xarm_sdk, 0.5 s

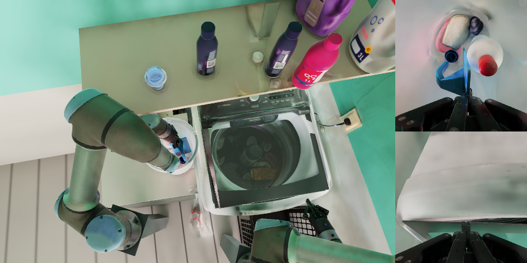R 351 -503 -534, 74 36 -57, -45 90 0, 0. L 463 193 -499, 9 -32 -94, 82 55 -11, 1. Camera 154 -5 757, 29 9 -95, 28 -96 -1
right.set_servo_cartesian([350.9, -503.4, -533.9, -179.6, 55.2, -153.2])
right.set_gripper_position(1)
left.set_servo_cartesian([462.6, 192.8, -498.5, -173.2, 18.2, 126.1])
left.set_gripper_position(9)

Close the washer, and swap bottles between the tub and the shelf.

right.set_servo_cartesian([350.9, -503.5, -533.9, -179.4, 55.2, -153.1])
right.set_gripper_position(0)
left.set_servo_cartesian([454.9, 197.3, -463.3, -173.2, 18.3, 126.0])
left.set_gripper_position(4)
